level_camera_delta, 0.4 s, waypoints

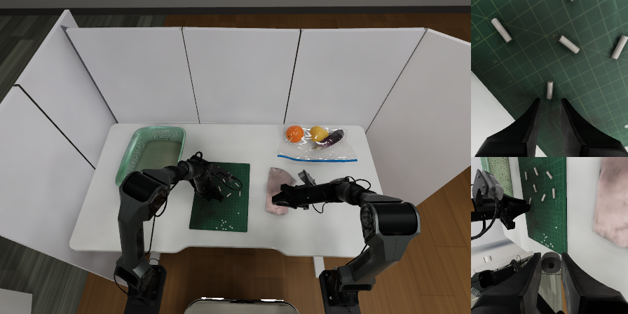R 127 873 384, -79 60 11, 59 80 -9, 21. L -133 968 444, -1 100 -2, 82 -1 -57, 20. Camera 993, -2 84 54, 100 2 0

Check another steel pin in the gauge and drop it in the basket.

R500500500500500500479 L500505503500501500501
